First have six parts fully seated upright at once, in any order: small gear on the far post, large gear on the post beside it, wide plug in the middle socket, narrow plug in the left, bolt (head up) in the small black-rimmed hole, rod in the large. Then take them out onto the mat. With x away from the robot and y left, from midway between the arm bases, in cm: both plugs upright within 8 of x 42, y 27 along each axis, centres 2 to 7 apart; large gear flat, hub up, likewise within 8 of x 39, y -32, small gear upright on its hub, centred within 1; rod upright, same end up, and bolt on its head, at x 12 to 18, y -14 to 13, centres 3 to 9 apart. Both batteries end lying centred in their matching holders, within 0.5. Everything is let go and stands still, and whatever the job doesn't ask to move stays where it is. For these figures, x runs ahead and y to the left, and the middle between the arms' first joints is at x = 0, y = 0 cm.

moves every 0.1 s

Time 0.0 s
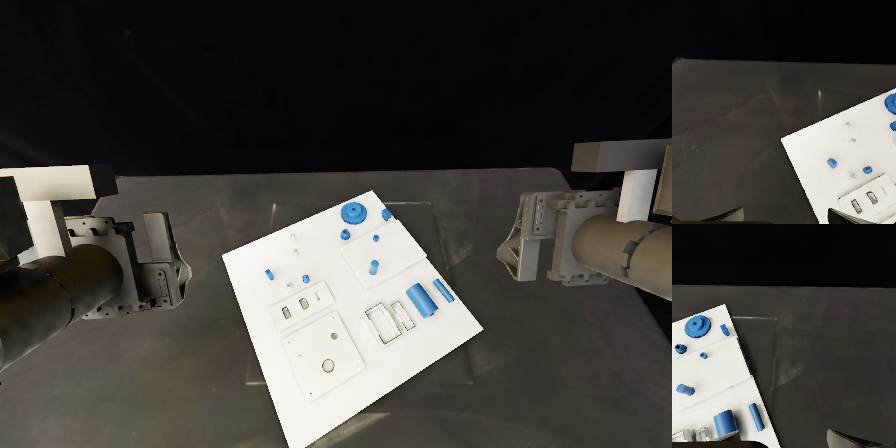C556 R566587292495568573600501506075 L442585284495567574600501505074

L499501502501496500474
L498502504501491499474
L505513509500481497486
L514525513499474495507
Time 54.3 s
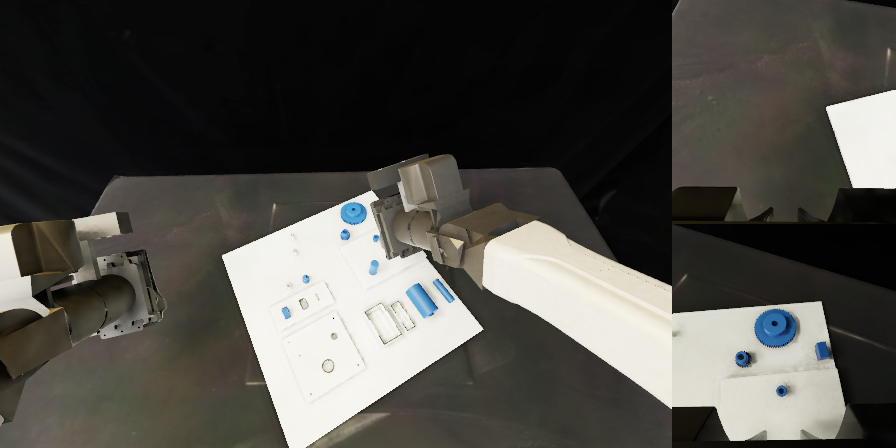C556 R525618315474575561592500540028 L429610282485580558597501523021

R497499502 L503506498497502499500
R498498501 L502506499498501499500
R499497501 L500505499
R499498501 L500503499
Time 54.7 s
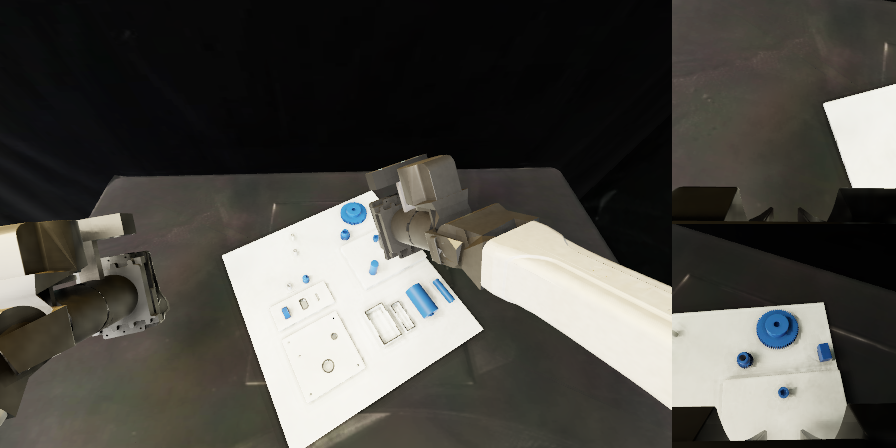C556 R524618315473574561591500540028 L429611282487581557598500521021

R500498501 L500502499
hold
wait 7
R499502503
R497503507
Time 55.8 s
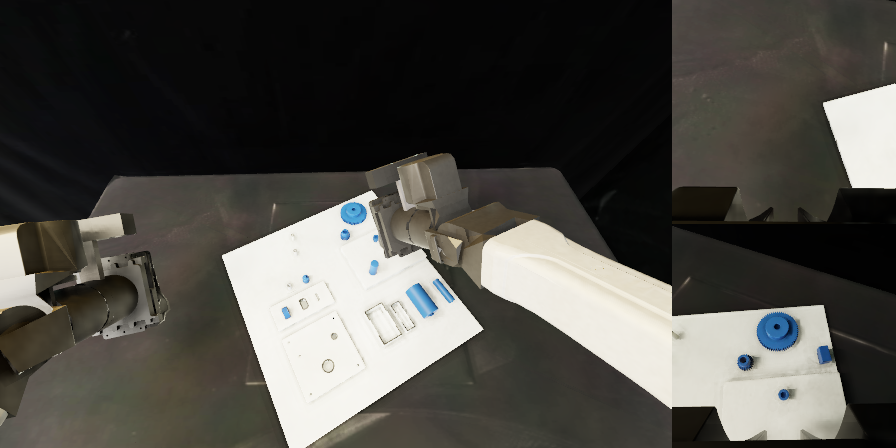C556 R524618316473574562591500540028 L429611282487581557598500521021

R494512517501500500500
R491521524
R491525524
R492524521
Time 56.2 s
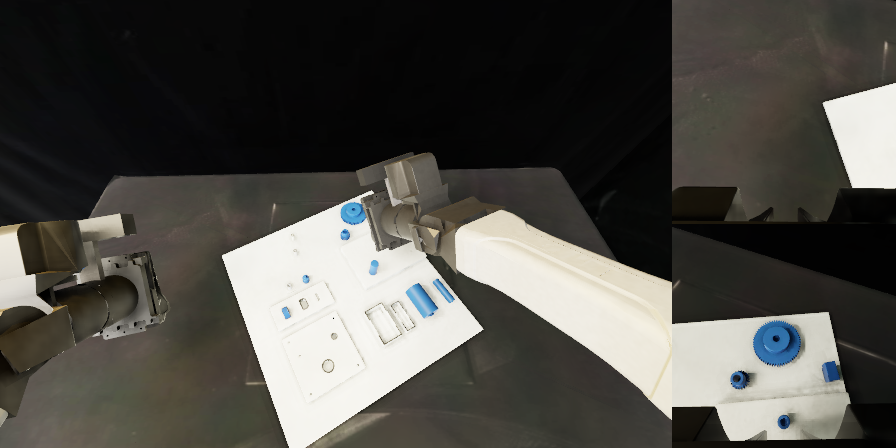C556 R521624323473574561591500540028 L429611282487582556598500521021

R495515513
R497508509
R499506506
R499508504501501501500
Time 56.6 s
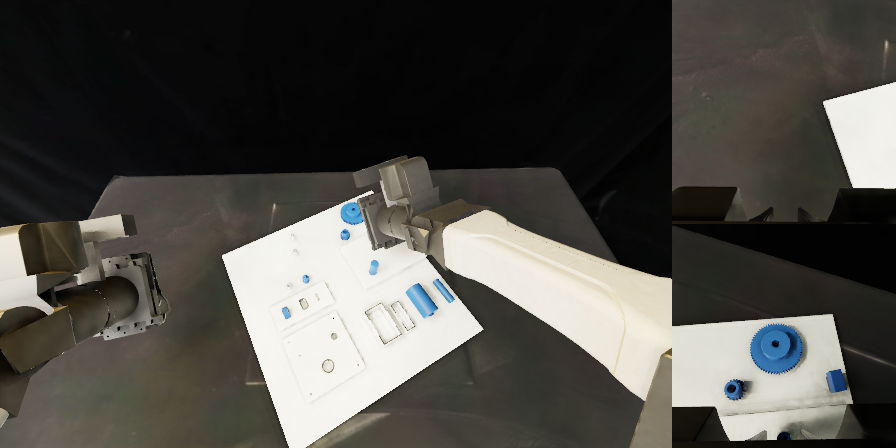C556 R520627325473573562591500540028 L429611281487582556598500521021

R501511500
R502513497
R503511496
R503511496
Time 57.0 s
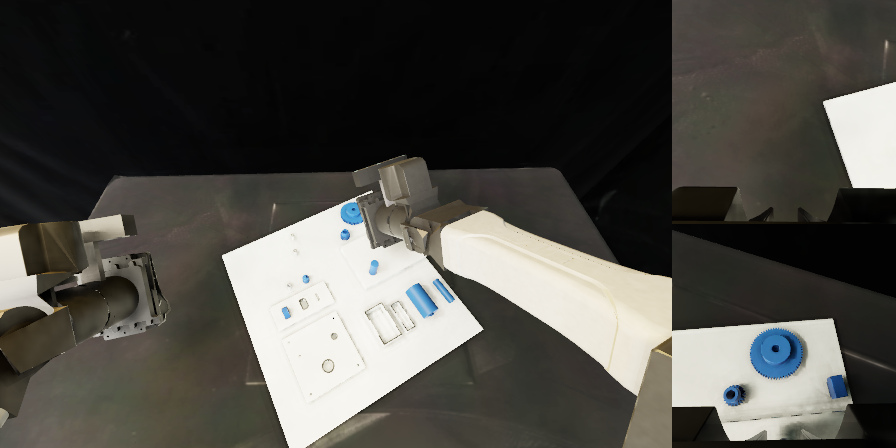C556 R519627326472572563591500540028 L429611281487582556598500521021

R503511495
R504512494497501499500
R504512494497501498500
R504512494497501498500
R504512494497501499500
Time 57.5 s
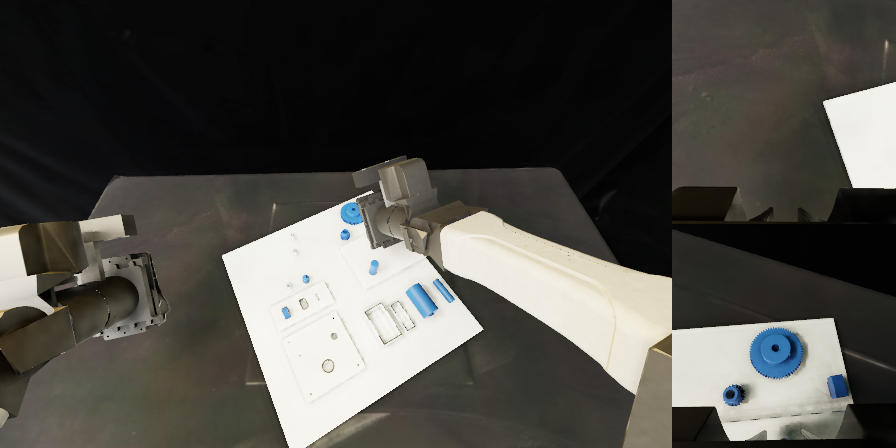C556 R520628326472573563591500540028 L429611281487582556598500521021

R503510495
R501505497
hold
hold
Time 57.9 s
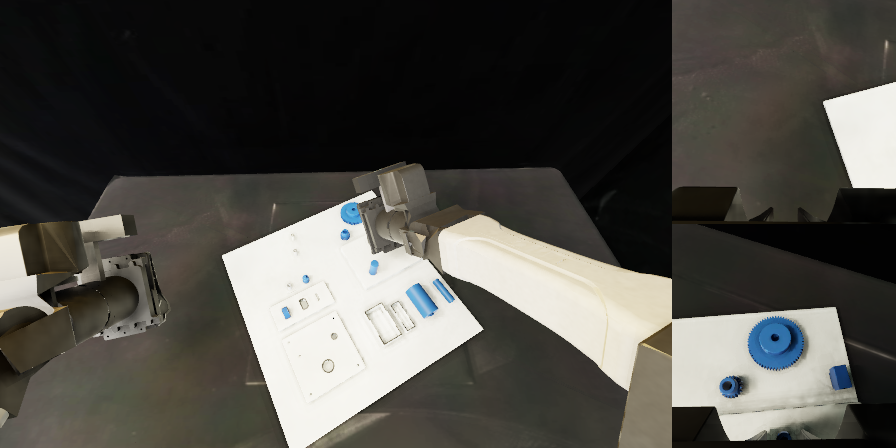C556 R520630325473574561591500540028 L429611281487582556598500521021

hold
hold
hold
hold
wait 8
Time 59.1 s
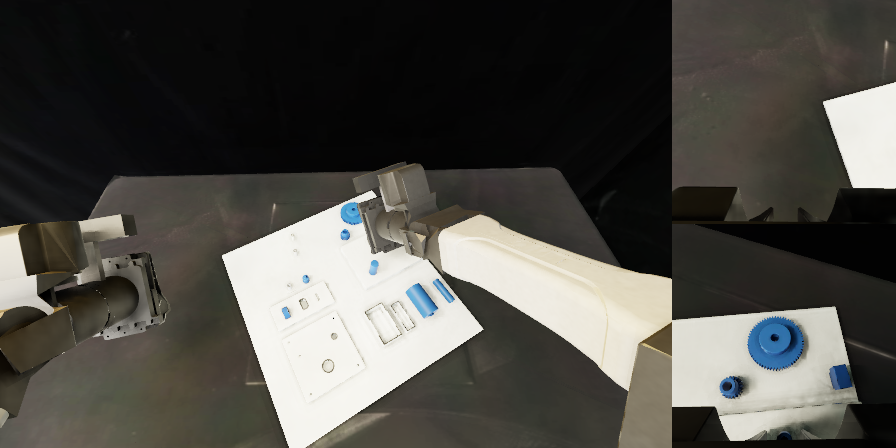C556 R520630325473574561592500540029 L429611281487582556598500521021

R500499501500499500471
R500499501500499500471
R500499501500500500484
R501499501500500499491
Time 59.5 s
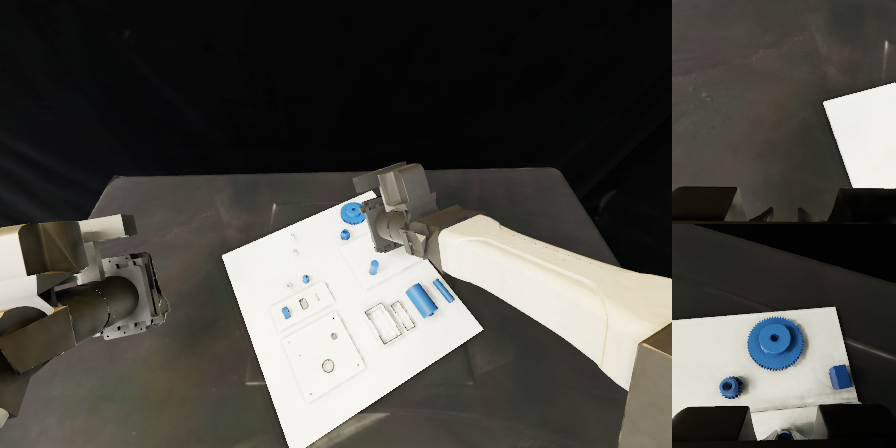C556 R520630325473574561592500540009 L429611281487582556598500521021

R501499501500500499491
R501499501500500499491
hold
hold
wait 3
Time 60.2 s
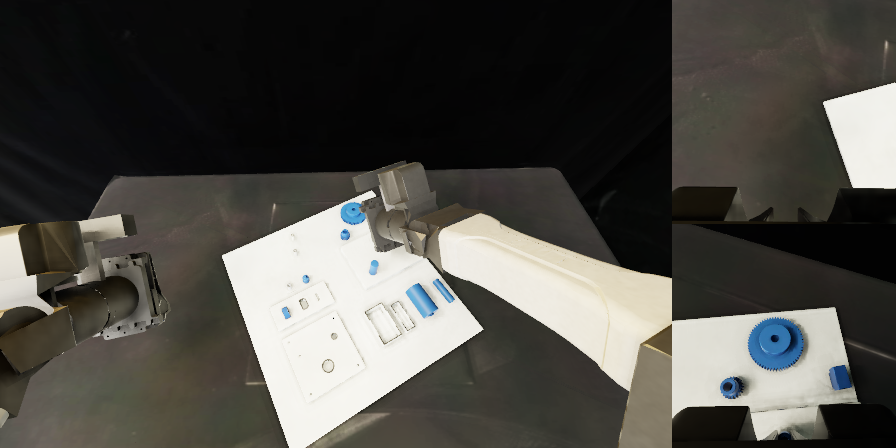C556 R520630325473575561592500540009 L429611281487582556598500521021

R501497496498499499491
R503495492496499498491
R504477491496500498491
R504460491496500498491
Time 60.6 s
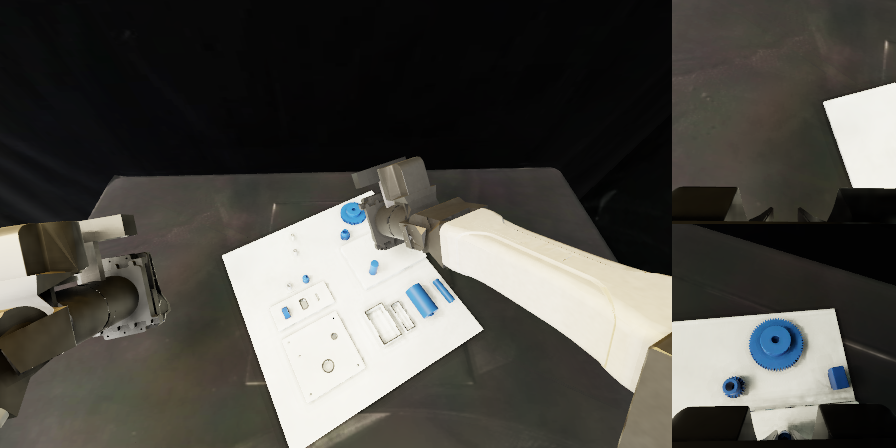C556 R520627324474576559592500540010 L429611281487582556598500521021

R501454488497499498491
R498452486499497499491
R490466464496493497491
R482479445493488495491
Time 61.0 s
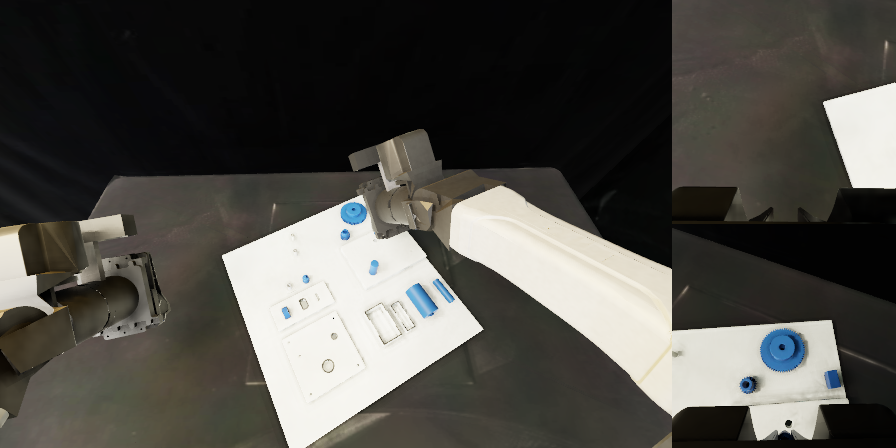C556 R518617321473578557590500543010 L429611281487582556598500521021

R472490422489483492491
R468496407486480491491
R468501401485480489491
R470501403485480489491
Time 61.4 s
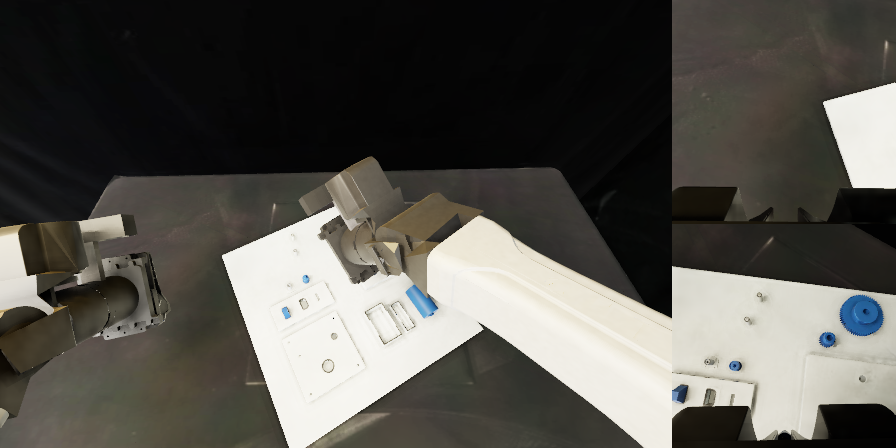C556 R504615296469586541578499562010 L429611281487582556598500521021

R475499421489484492491
R480498437492487495491
R488505463496493498491
R494511482499498501491
